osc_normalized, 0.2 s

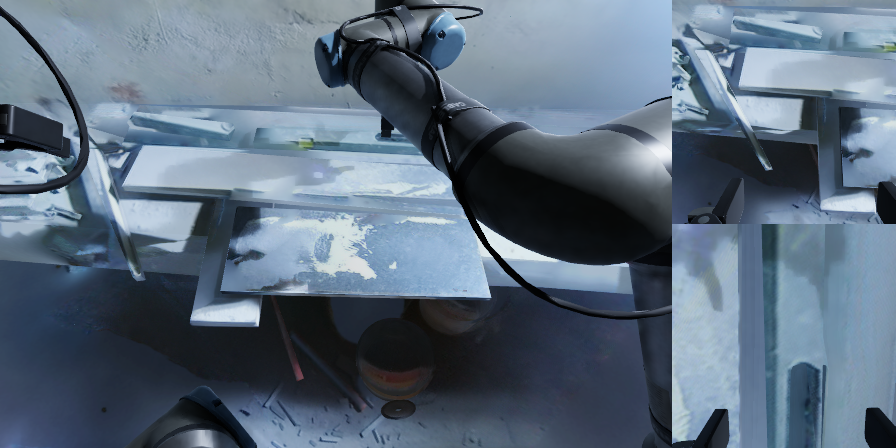R 757 -65 836, 0 1 -100, 100 -3 0, 87. L 372 365 1153, 49 2 -87, 3 -100 -1, 88. Camera 80 0 1477, 53 5 -85, 5 -100 -3

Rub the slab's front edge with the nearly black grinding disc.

[-0.108, -0.090, 0.000, 0.124, 0.005, 0.028, -0.81, -0.008, -0.082, -0.124, 0.028, 0.052, -0.033, -1.00]
